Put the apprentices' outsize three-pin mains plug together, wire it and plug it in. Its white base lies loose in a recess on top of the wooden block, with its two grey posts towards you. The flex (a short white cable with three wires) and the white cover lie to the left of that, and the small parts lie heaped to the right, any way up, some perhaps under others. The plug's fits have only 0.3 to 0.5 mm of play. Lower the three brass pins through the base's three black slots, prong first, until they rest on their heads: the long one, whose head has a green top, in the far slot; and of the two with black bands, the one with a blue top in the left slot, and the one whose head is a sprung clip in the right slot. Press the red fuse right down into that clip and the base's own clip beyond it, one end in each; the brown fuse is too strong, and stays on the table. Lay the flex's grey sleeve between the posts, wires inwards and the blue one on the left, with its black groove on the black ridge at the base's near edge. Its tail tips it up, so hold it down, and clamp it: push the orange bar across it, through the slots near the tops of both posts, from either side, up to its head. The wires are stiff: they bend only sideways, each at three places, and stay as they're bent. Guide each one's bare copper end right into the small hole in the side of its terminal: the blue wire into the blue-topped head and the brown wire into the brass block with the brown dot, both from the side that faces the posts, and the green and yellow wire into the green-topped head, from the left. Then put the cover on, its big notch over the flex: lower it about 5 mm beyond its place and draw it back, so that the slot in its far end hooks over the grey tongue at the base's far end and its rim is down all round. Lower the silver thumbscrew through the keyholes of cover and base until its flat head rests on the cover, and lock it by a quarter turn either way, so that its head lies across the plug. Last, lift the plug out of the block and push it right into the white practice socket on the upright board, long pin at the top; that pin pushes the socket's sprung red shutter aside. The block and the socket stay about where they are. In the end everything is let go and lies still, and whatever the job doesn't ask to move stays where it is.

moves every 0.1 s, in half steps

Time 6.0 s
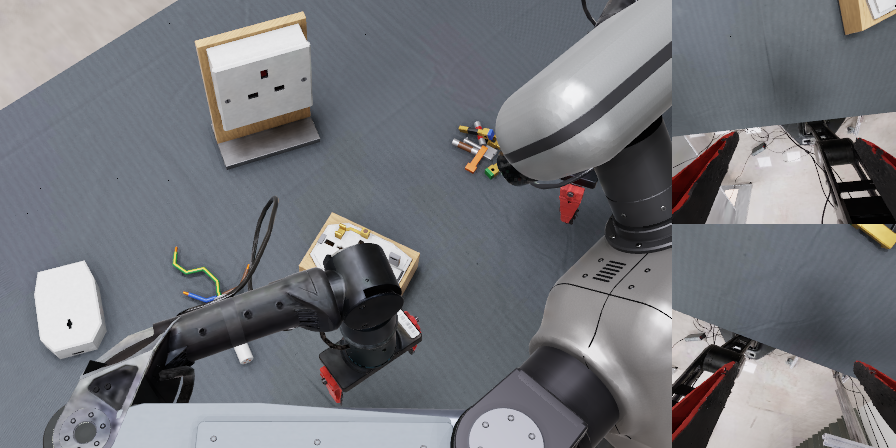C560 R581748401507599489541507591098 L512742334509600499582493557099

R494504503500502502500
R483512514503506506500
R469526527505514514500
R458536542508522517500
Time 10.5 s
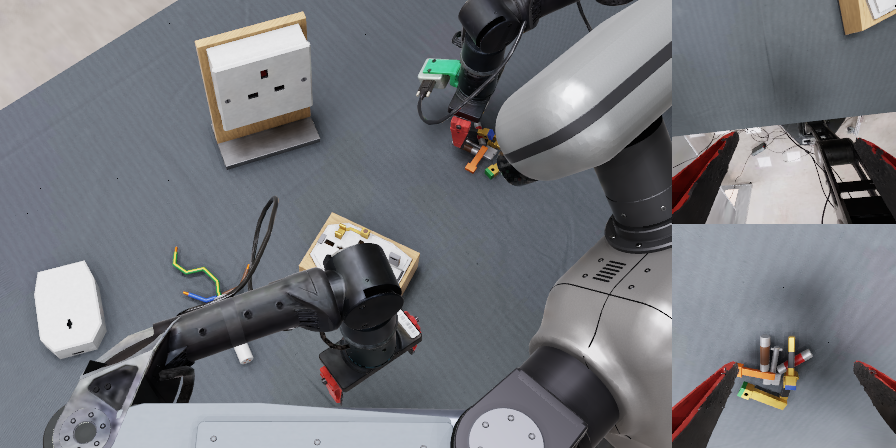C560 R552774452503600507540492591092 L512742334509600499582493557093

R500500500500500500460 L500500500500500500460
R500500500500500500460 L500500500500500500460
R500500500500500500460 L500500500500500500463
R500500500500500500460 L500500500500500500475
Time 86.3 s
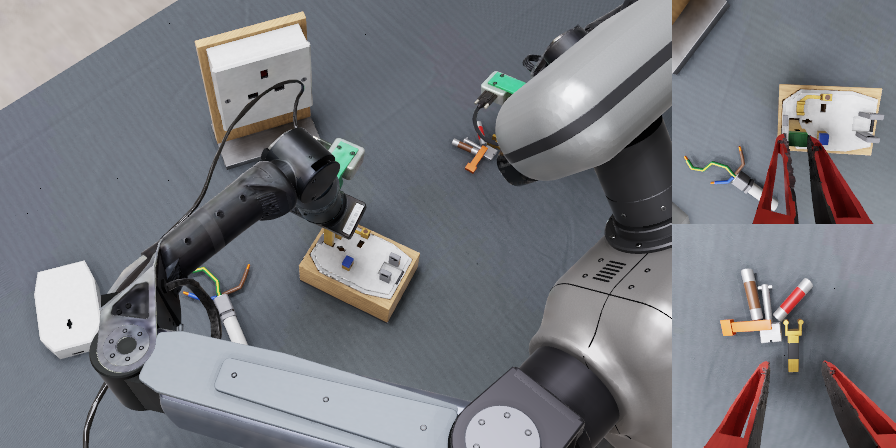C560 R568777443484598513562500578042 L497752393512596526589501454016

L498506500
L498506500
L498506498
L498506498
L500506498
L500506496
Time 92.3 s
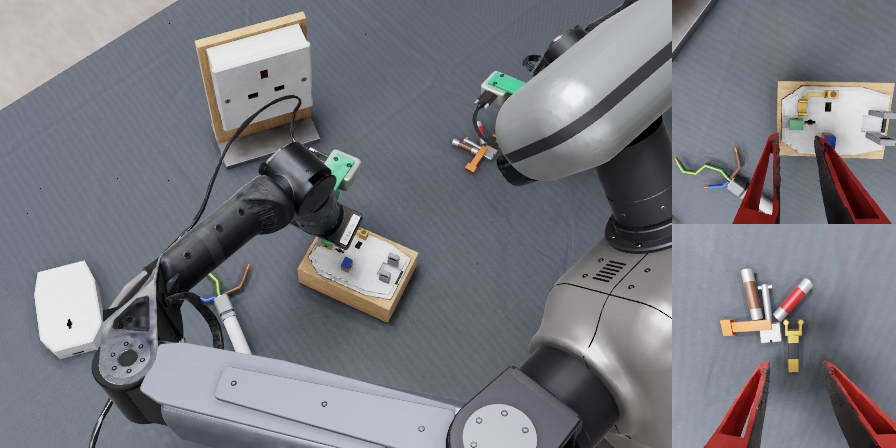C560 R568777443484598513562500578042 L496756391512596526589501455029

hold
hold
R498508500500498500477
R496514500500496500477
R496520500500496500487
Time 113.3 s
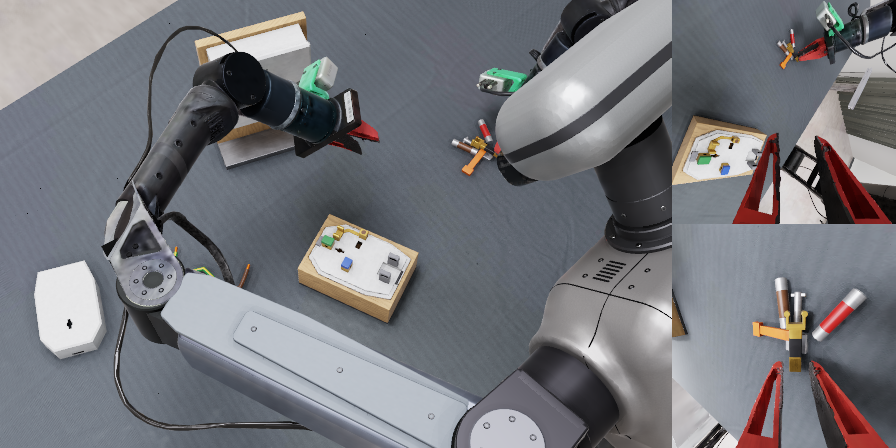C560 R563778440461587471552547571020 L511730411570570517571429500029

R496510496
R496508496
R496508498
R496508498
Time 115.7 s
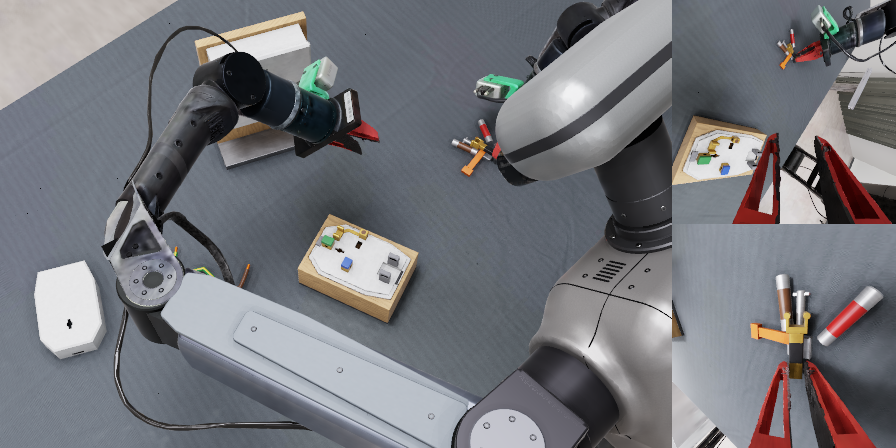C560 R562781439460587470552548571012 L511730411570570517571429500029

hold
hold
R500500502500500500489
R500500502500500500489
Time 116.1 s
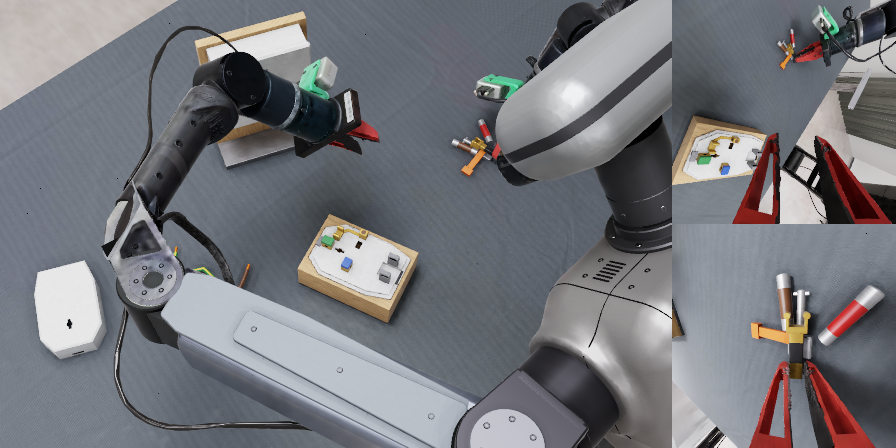C560 R562781439460587470552548571011 L511730411570570517571429500029

R500500502500500500490
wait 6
R502496500
R502492502
R502492504
R500490502
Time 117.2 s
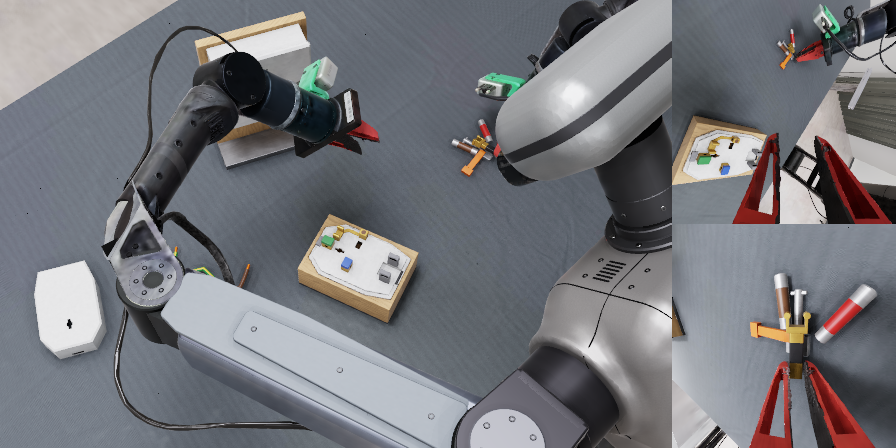C560 R563780439460587470552548570011 L511730411570570517571429500029

R498488500
R498488500
R498490500
R500494500
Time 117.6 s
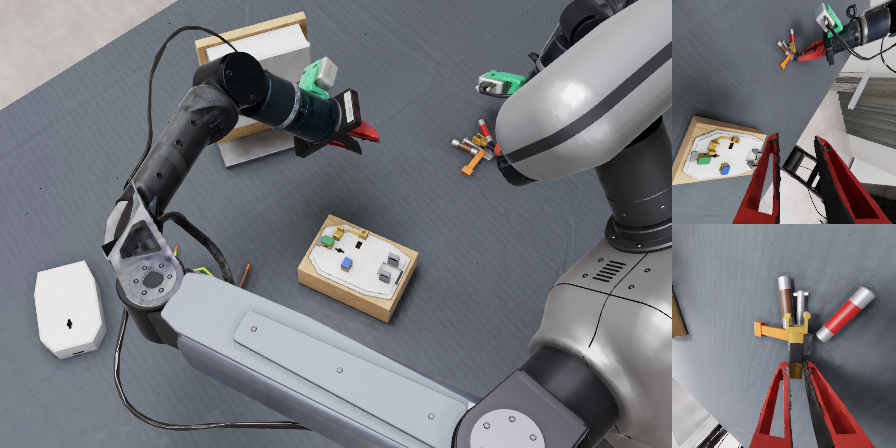C560 R563779439460587470552548571011 L511730411570570517571429500029

hold
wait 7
R500486500
R502474500
R500464502
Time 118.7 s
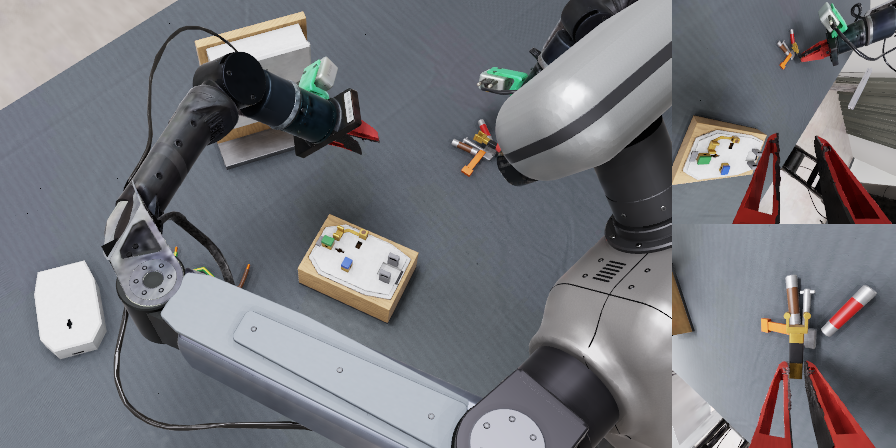C560 R563775439461587470552548571011 L511730411570570517571429500029

R500462504
R499462506
R498462504
R498476504
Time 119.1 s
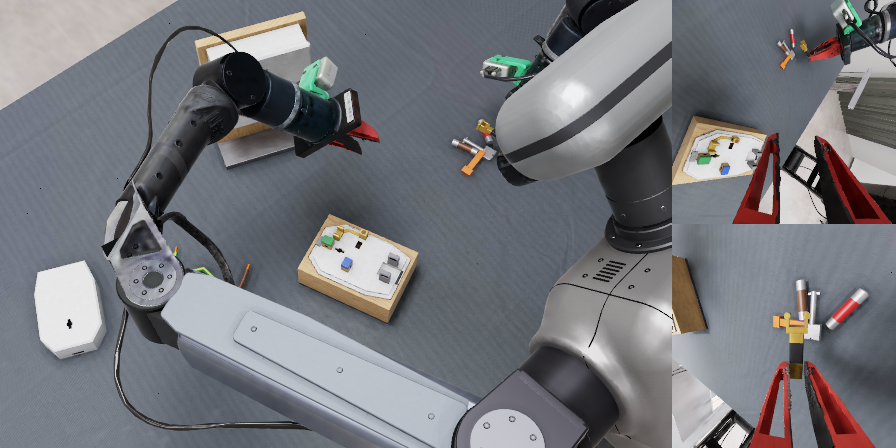C560 R563769439461587470552548571011 L511730411570570517571429500029

R498488504
hold
hold
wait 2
L504498498501502508500
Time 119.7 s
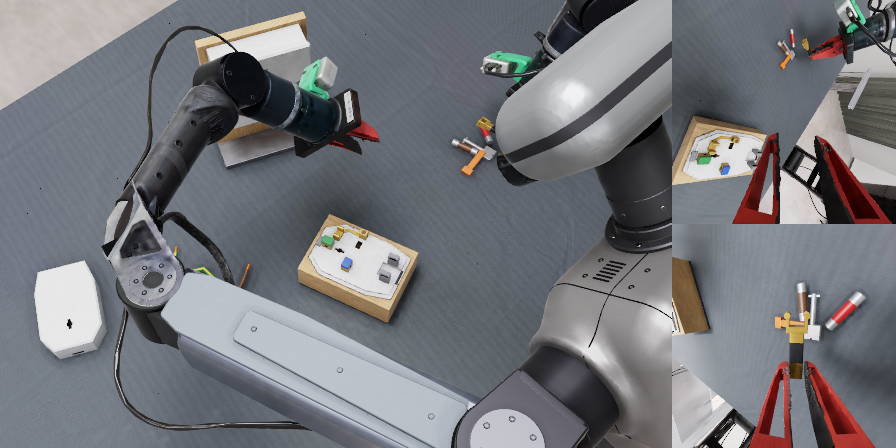C560 R563768439460587470552548571011 L511730411569571517572430501029

L508496497501502530500
L514488497507502546500
L518482500510506539500
L514490499506506518500
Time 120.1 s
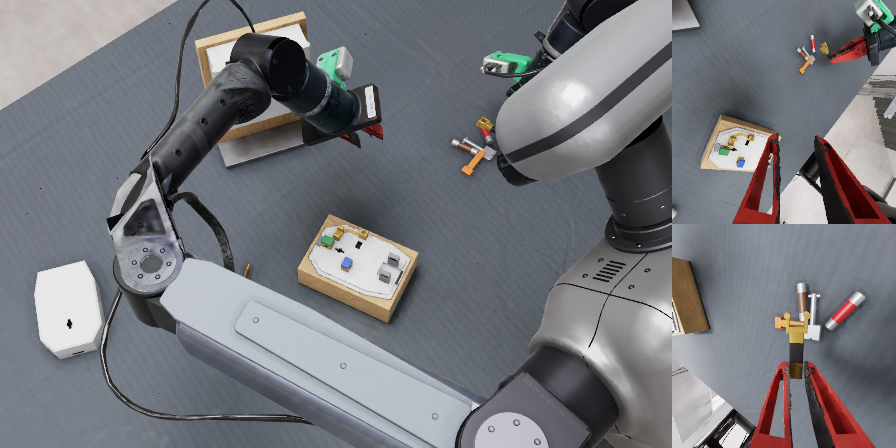C560 R563768439460587470552548571011 L511728412550584520586449499029

L506498497
L504504496
L504504496
L504502496
L502502496
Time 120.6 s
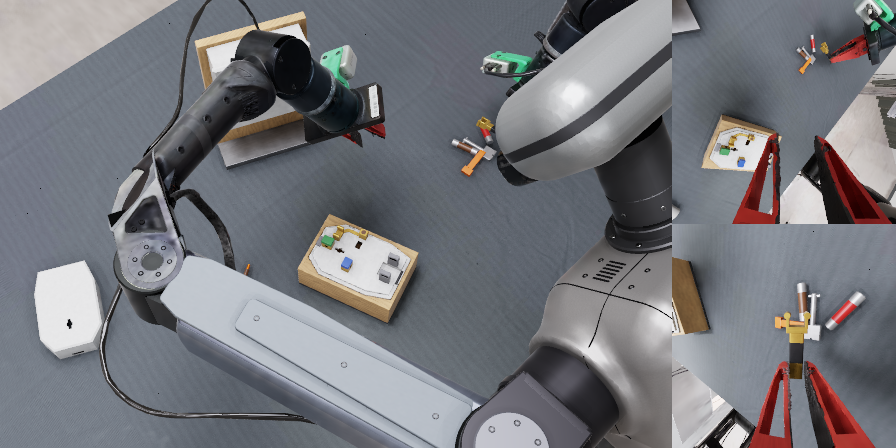C560 R563768439460587470552548571011 L512728411549585520587450498029

L502502498
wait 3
R500502498
R496506496504496502490
R493512493508492501490
R489518487512490501490
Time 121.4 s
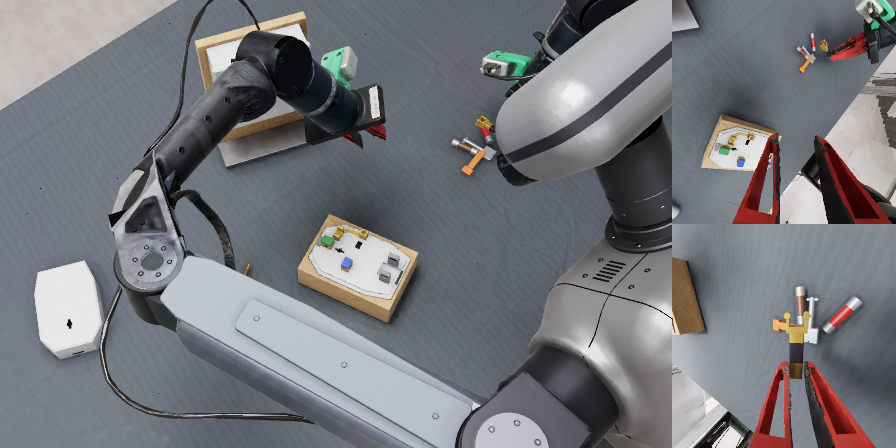C560 R562768440460588474550545574011 L512728411549585520587450498029

R484524479516486502490
R477526474519482504490
R471526469521480506490
R462524466521480510490
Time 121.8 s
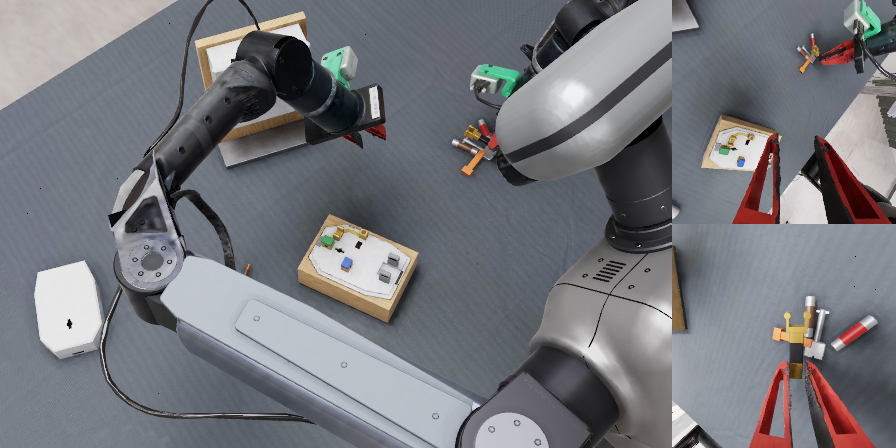C560 R558772438459590483540534585011 L512728411549585520587450498029

R456518460523478512490
R449514457524478516490
R441506452524480520490
R439498448522482524490
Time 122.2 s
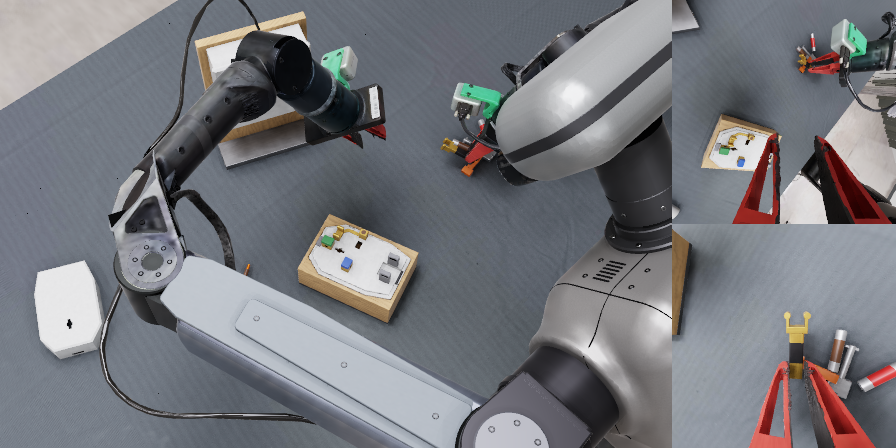C560 R548773433450586495526521594011 L512728411549585520587450498029

R434488440523482528490
R431478436521482530490
R431468432517484532490
R433460432513488533490
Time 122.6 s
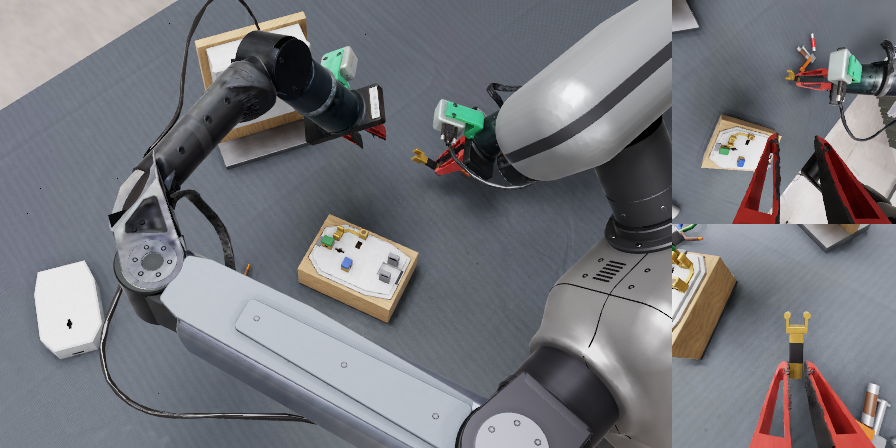C560 R534767424433574503514509599011 L512728411549585520587450498029

R439452432512490535490
R443446431510490535490
R451444432507492533490
R458442438503494534490
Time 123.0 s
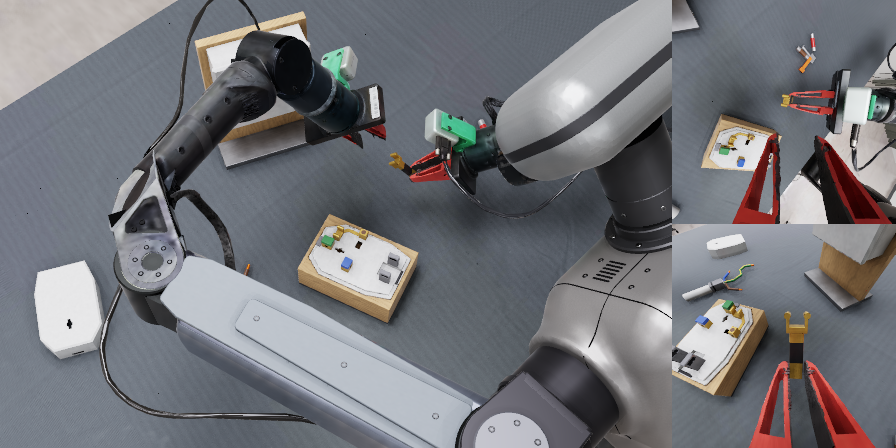C560 R524756414417555505509504600011 L512728411549585520587450498029

R466444441501494530490
R475450450501496526490
R480456458500496522490
R487470467500498516490
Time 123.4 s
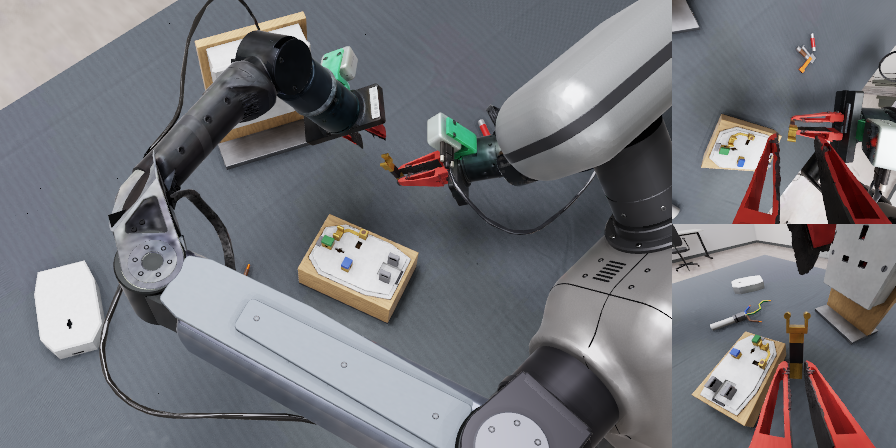C560 R519746407408540504506504600011 L512728411549585520587450498029

R494482479499498510490
R497494486
R499500492
R499500492
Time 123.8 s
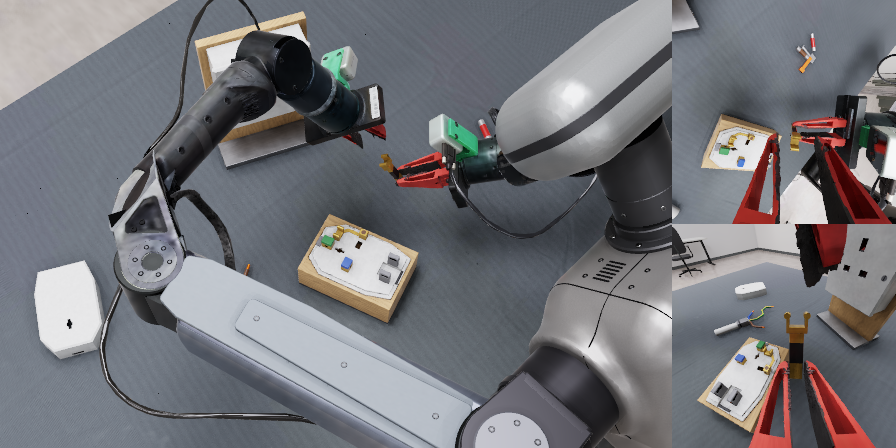C560 R519744405407537504506504600011 L512728411549585520587450498029

R499500492
R499500494
R497500494
R499500494
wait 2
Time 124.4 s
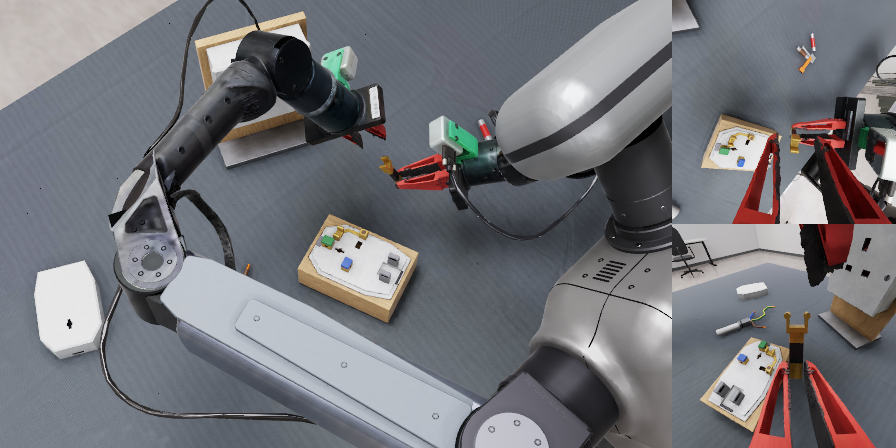C560 R518745404407537503505504600011 L512728411549585520587450498029

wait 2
L507516489
L521542468
L526550459
L510530475
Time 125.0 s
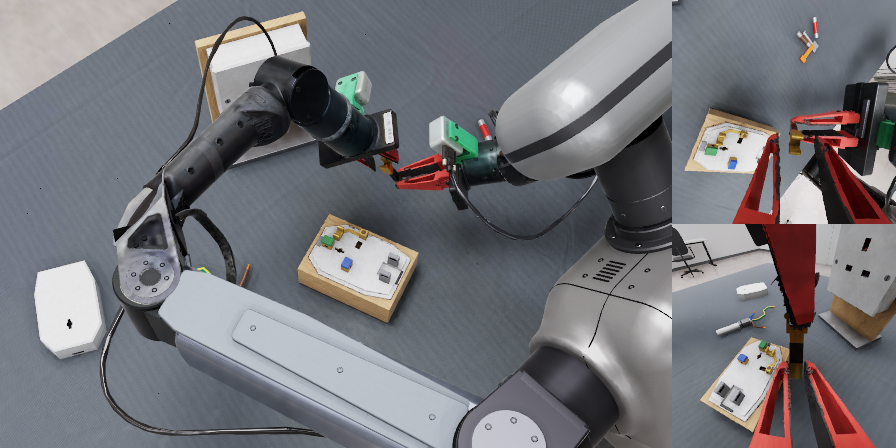C560 R518745404407537503505504600011 L517736406550585518587450498029

L497506494
L492496503
L494496503
L492496503
L492496503
L494496501
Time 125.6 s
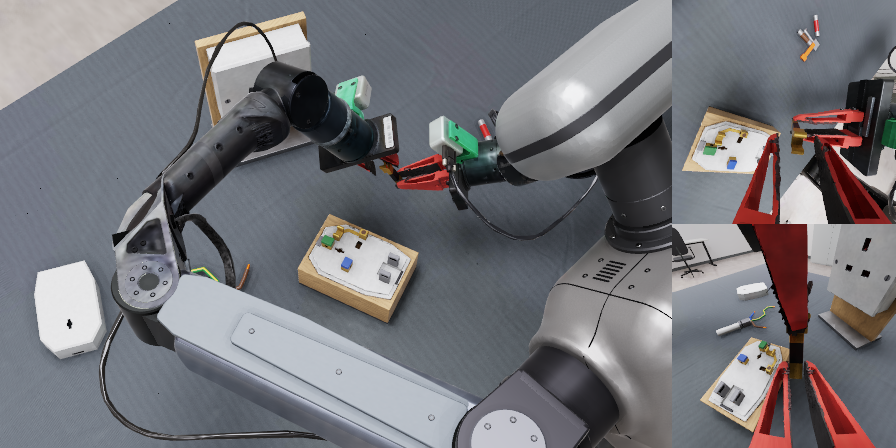C560 R518745404407537503505504600011 L516736406550585519586450498029

L496498500
hold
hold
hold
L500500500502500500471
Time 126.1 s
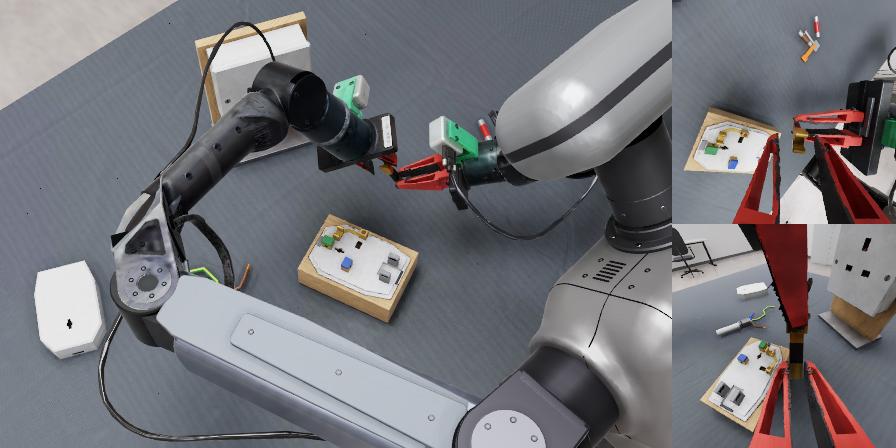C560 R518745404407537503505504600011 L516736406550585519587450498023

L500500500502500500471
L500500500500500500484
L498502500500500500490
L500500500500500500490
L500500500500500500490
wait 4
R500500500500500500532
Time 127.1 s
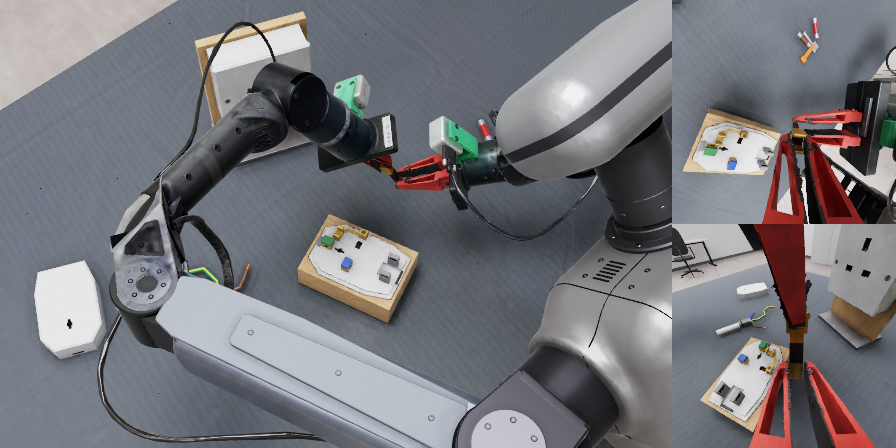C560 R518745404407537503505504600014 L516735406550584520586450498010

R500500500500500500532
R500500500500500500525
R500500500500500498506
hold
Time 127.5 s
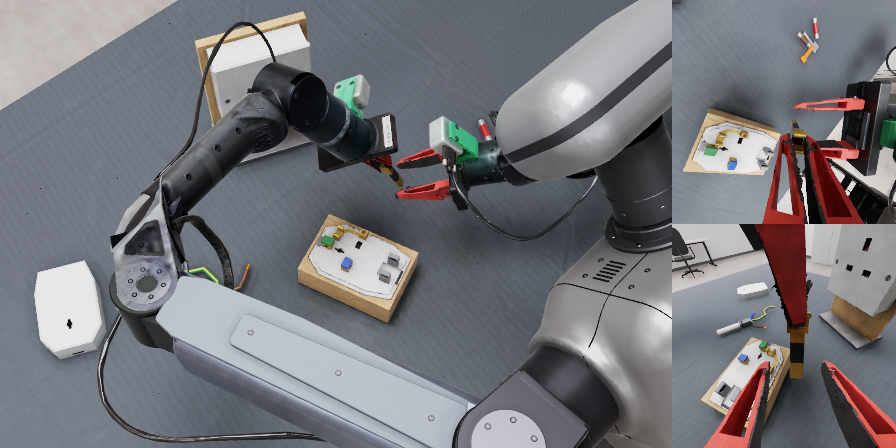C560 R519745404407537503505505600042 L516736406550584520586450498010

hold
hold
hold
hold
hold
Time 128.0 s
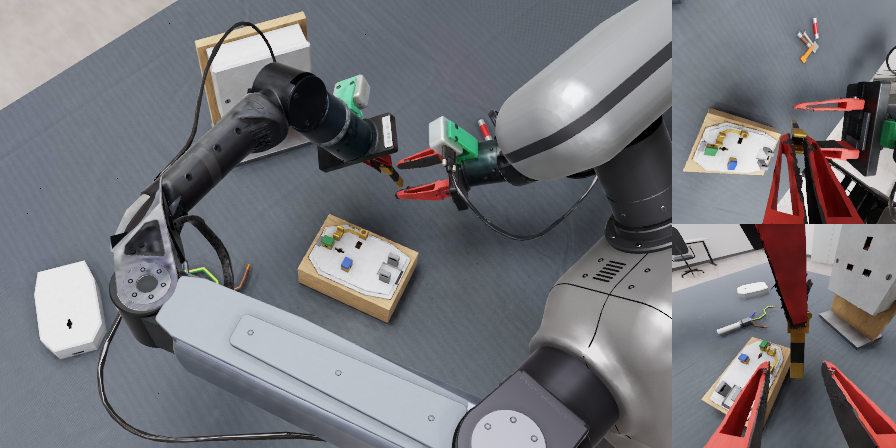C560 R519745404407537503505505600042 L516736406550584520586450498010

hold
R500498500498502498500
R500496500491508493500
R502492500484512485500
R508486495484514477500
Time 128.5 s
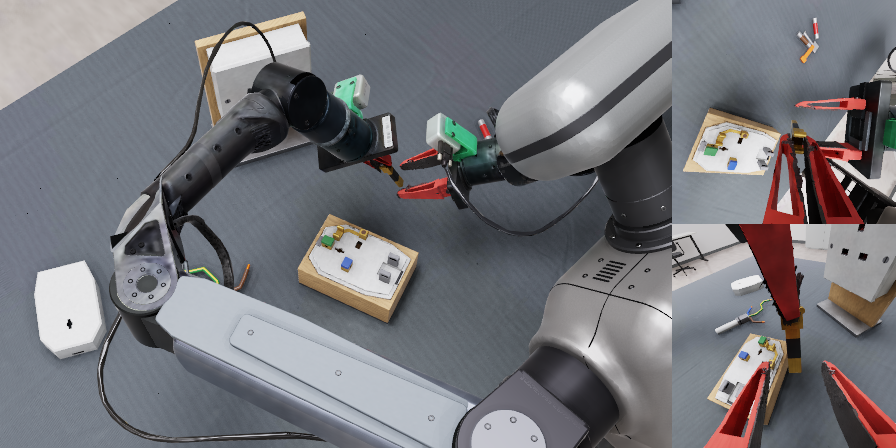C560 R520745405412546506513512598042 L516736406550584520586450498010

R516482496485516475500
R521478494489516475500
R526482497496514476500
R524482498500510482500
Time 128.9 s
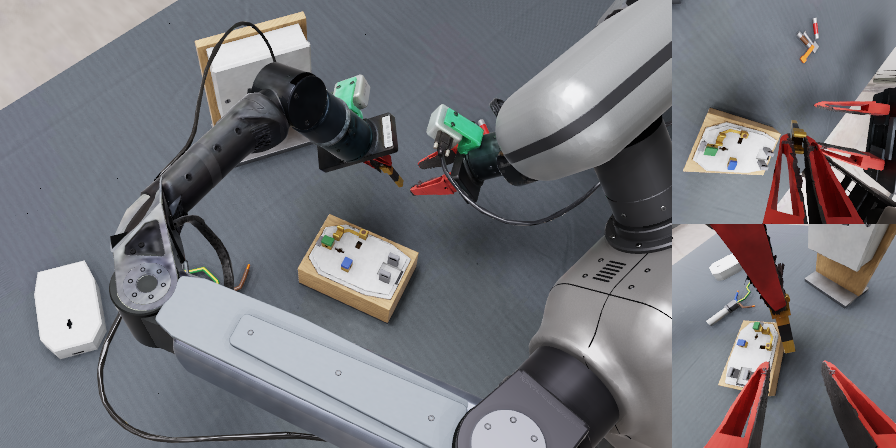C560 R526743405423563513527515595042 L516736406550584520586450498010

R516486498501506488500
R504490498
R498494500
hold
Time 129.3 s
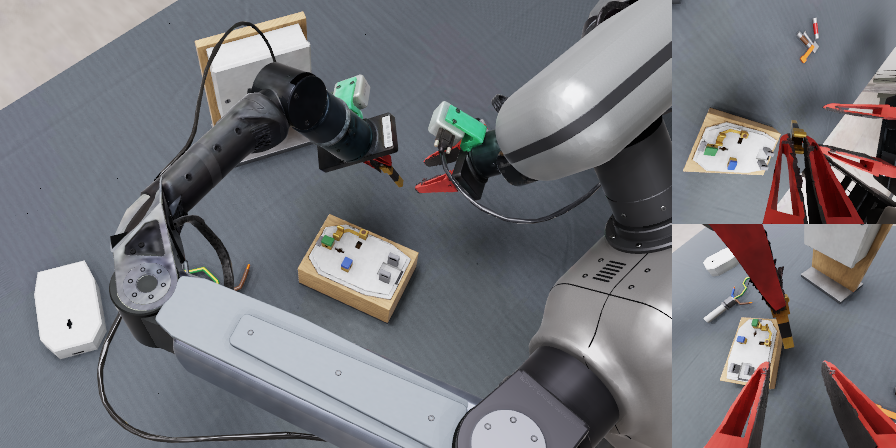C560 R527742404425565514529513595042 L516736406550584520586450498010

hold
hold
R503508506500502496500
R506526523499506488500
R511550549496516478500
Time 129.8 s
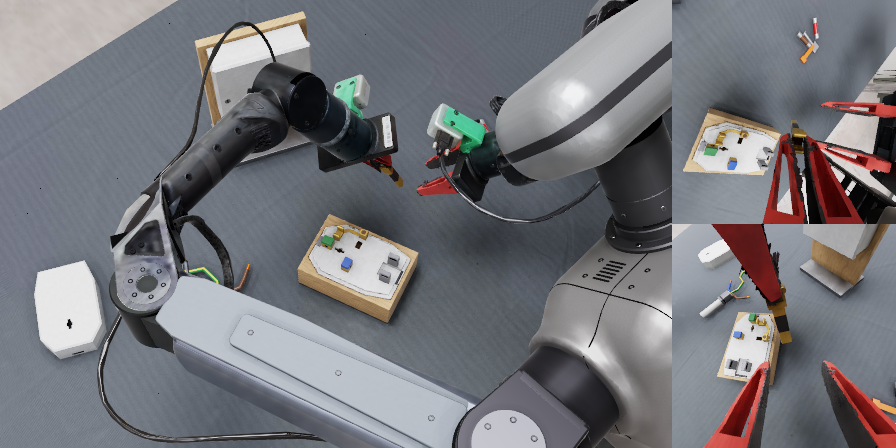C560 R528745406430570514531513594042 L516736406550584520586450498010

R518572579493526469500
R530584598490534463500
R543588612486540457500
R558586619482548456500
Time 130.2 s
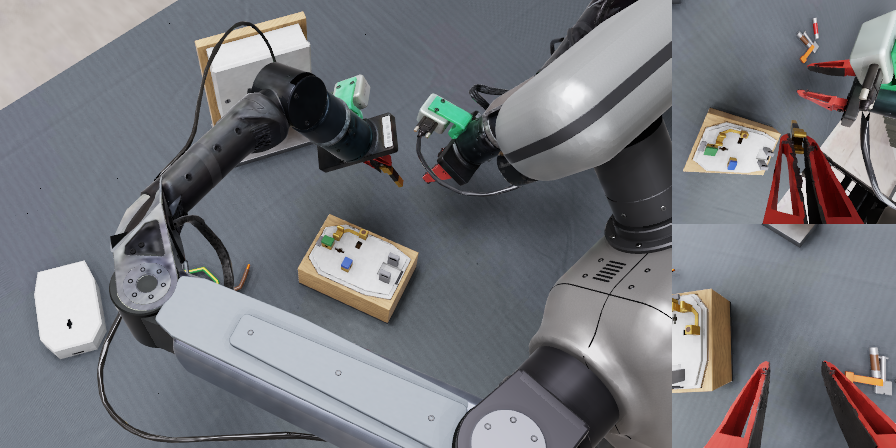C560 R534762422455587519554509583042 L516736406550584520586450498010

R567576624480554458500
R574566617476556462500
R577552605475558466500
R576538593475558470500
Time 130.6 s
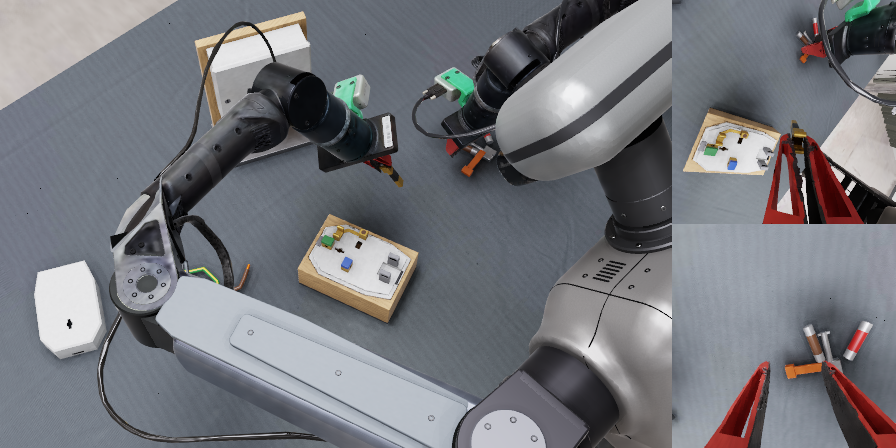C560 R548774441487598512582504557042 L516736406550584520586450498010

R564524580476554478500
R553514565480548484500
R541508552487538489500
R523504534491524495500
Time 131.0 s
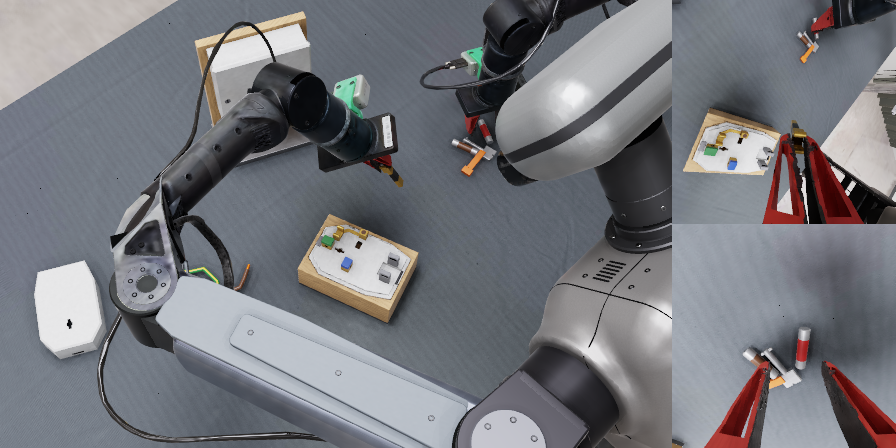C560 R558777451500600501595500531042 L516736406550584520586450498010

R512502517496512498500
R503500510
R503500506
R501500506
R501500506
R501500506
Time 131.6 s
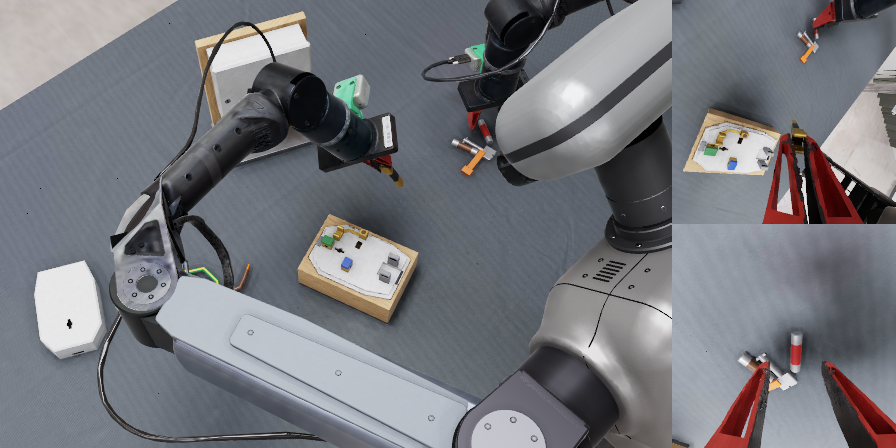C560 R558777452500600500596500528042 L516736406550584520586450498010

R502500504
hold
hold
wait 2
L499508494500504504491
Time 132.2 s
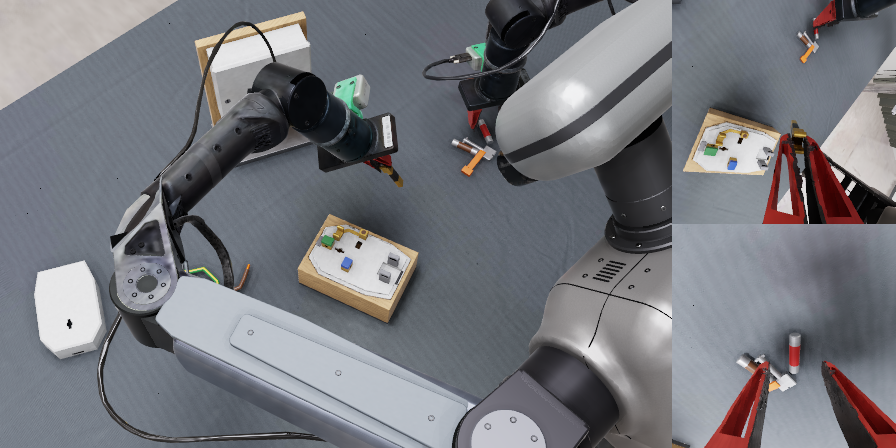C560 R558777452500600500596500528042 L516736406549585520587450497010

L494526479504514516491
L488544463509526529491
L485558449510534537491
L479558448512536543491
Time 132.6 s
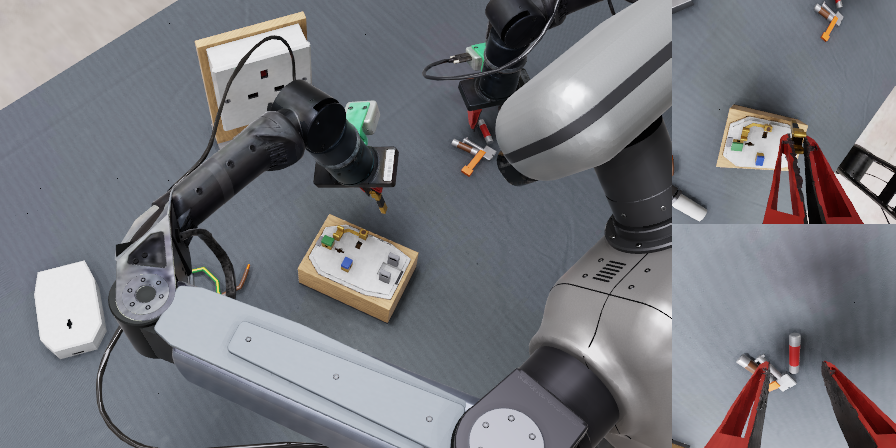C560 R558777452500600500596500528042 L512744399532593518593472478010

L478550456516536543491
L481536466516532539491
L484522476515524531491
L492512485510516519490
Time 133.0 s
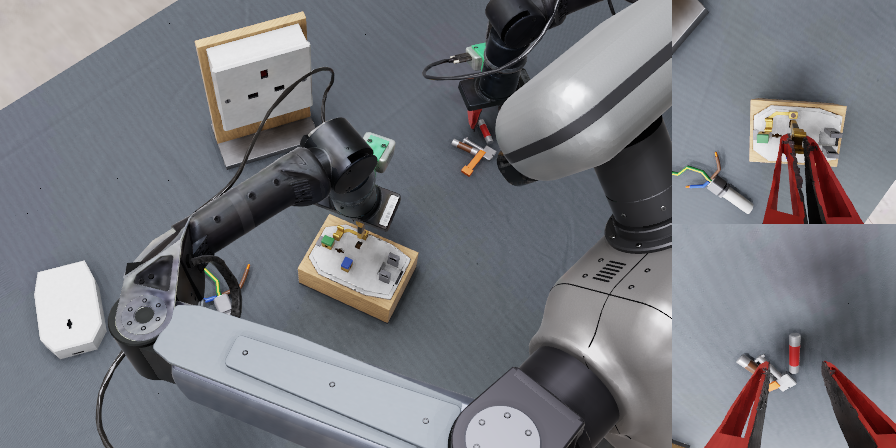C560 R558777452500600500596500528042 L508751393513596524591498458010

L497506492503506506491
hold
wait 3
L500502500
L500506498
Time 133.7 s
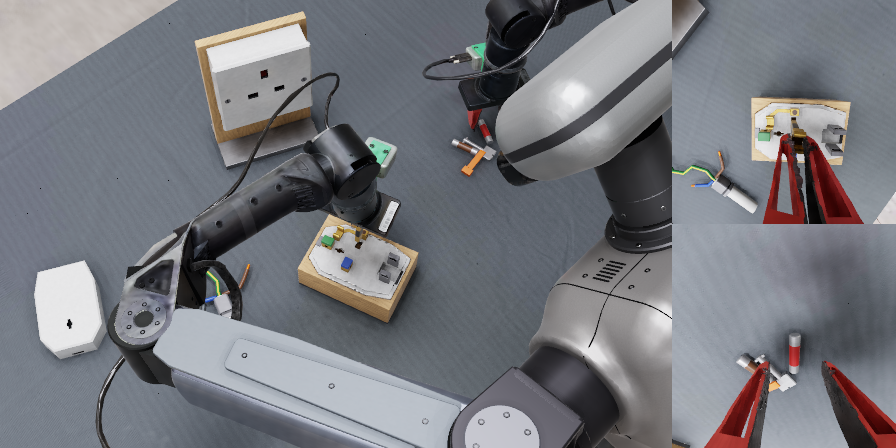C560 R558777452500600500596500528042 L508751392511596524590500457010

L500508498
L500508498
L498506500
L498506500
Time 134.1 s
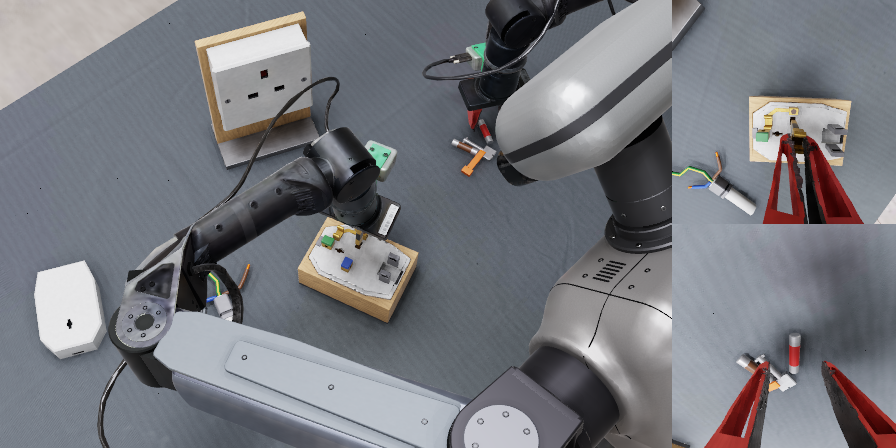C560 R558777452500600500596500528042 L508753392512596524590500457010

L498506500
L500504500
L500504500
L498506500
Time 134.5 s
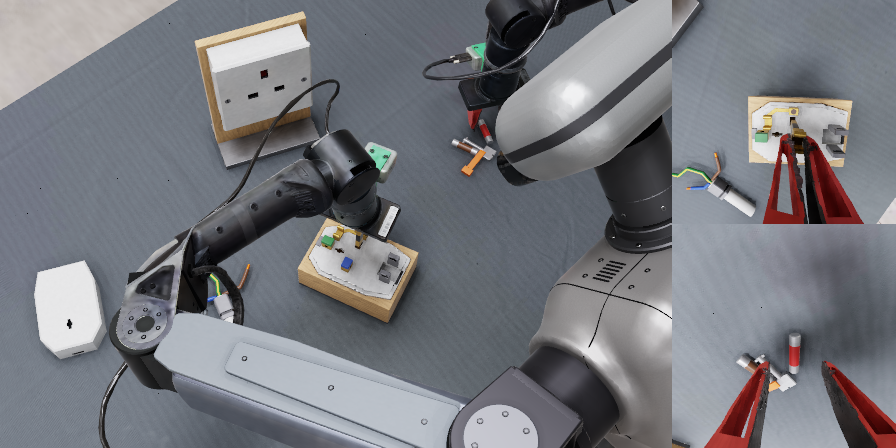C560 R558777452500600500596500528042 L508754392512596524590500457010

L498506500
L498506500
L498506502
L498506502
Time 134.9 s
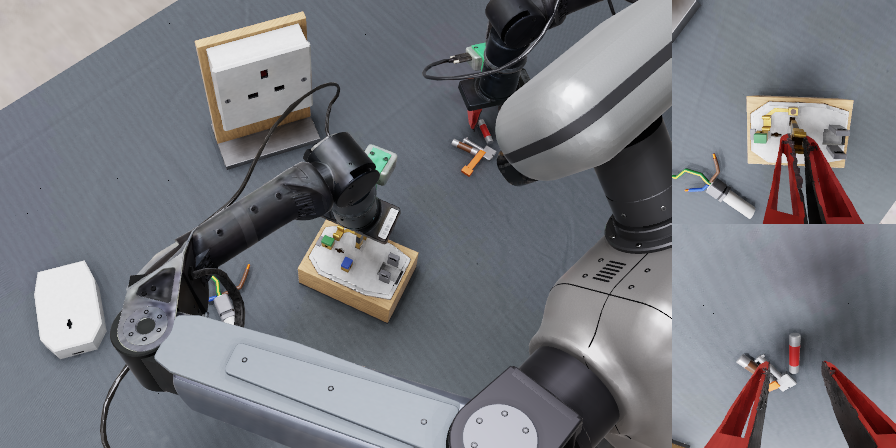C560 R558777452500600500596500528042 L508755392512596524590500456010

L496506502
L498506502
L498506502
L498504500
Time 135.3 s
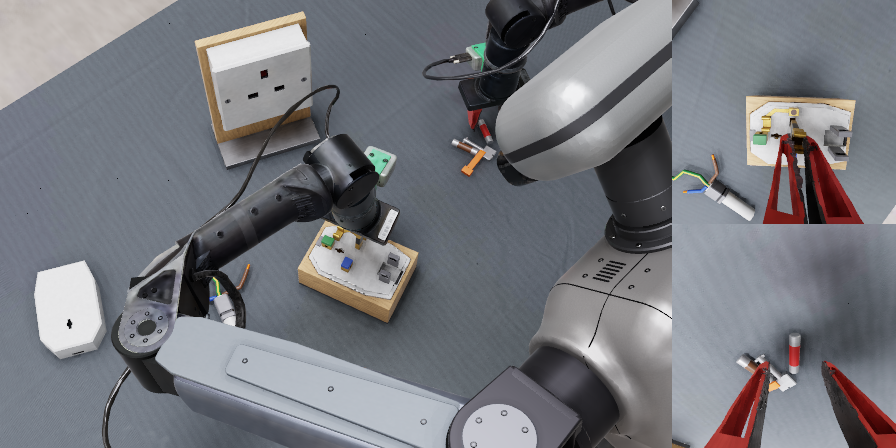C560 R558777452500600500596500528042 L508755392512596524590500456010

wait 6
L502498502
L504498504
L506496503
L506498503
L506500501
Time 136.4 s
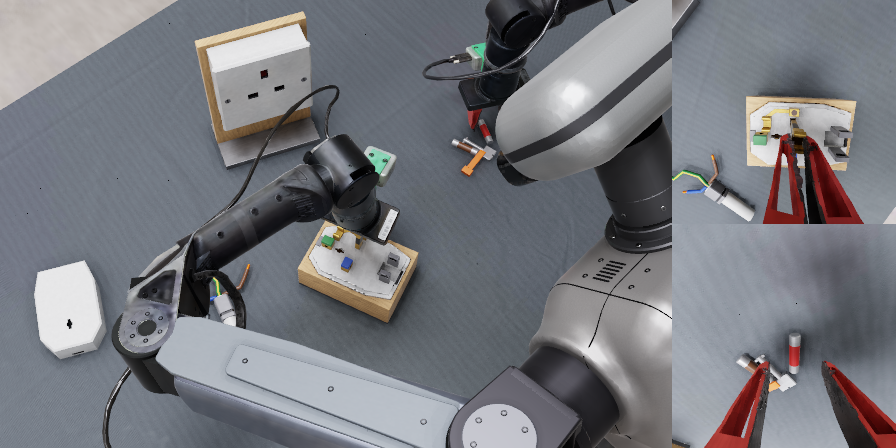C560 R558777452500600500596500528042 L508756392512596524590500457010

L506502501
L502500504
L502502502
L502502502
L504502502
L504502502
L504502502
L504502502
L502504500
L500504498
L500504496
L500506496
L502506496
L501508494
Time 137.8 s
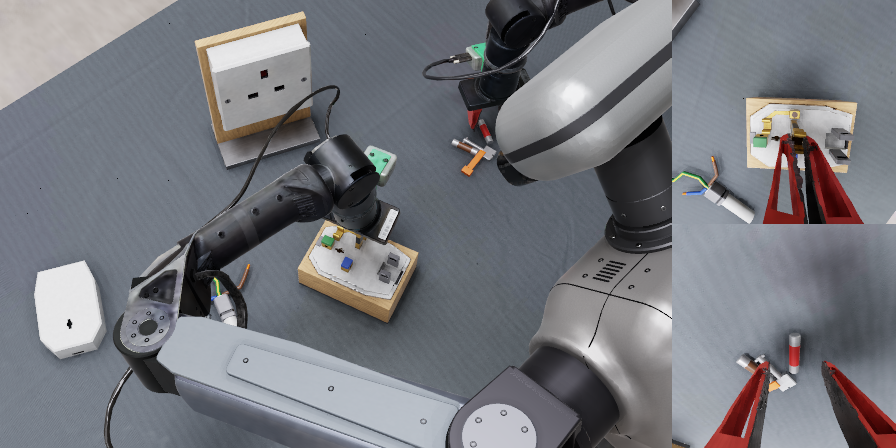C560 R558777452500600500596500528042 L508756392512596524590500457010

L501508494
L499508494
L499508494
L499508494
L501508494
L501508494
L499508494
L501508494
L501508494
L500502496
L498494498
L496494498
L496496498
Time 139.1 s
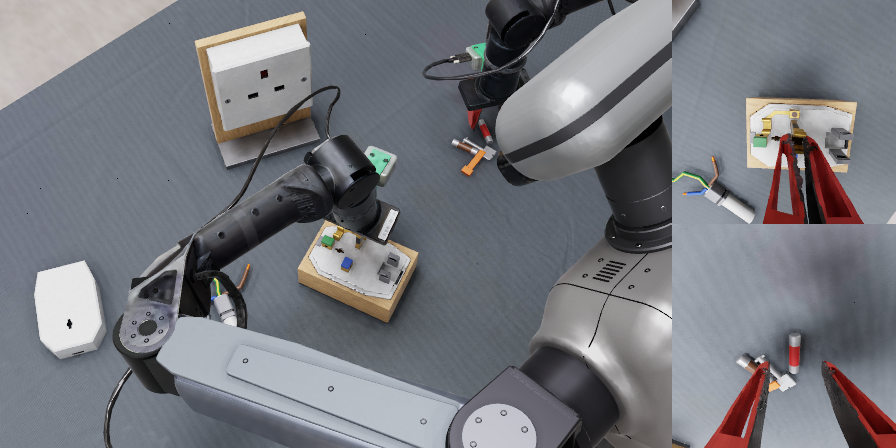C560 R558777452500600500596500528042 L508756392512596524590500456010

L496500498
L494502501500498502491
L494502499
L496500500
L496500500
L496502498
L494502499
L496502500
L496504500
L496504498
L496506498
L496506498
